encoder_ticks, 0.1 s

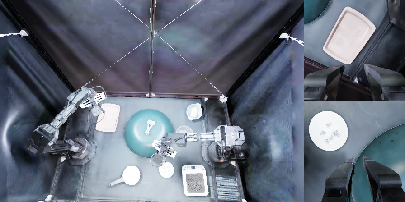R joints -4 6 19 19 58 -73, -40 -78 95, -27 13 -95, 49 87 -2, 11. L joints 63 -17 22 0 84 123, 244 350 207, 2 0 -100, -48 88 -1, 36. Camera -213 4 1236, 44 -1 -90, 2 -100 2
2008,2118,2262,2266,2709,1222,11,2762,1849,2299,2053,3000,3450,36

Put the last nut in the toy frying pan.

1896,2037,2333,2272,2797,956,10,2762,1849,2299,2053,3000,3450,36
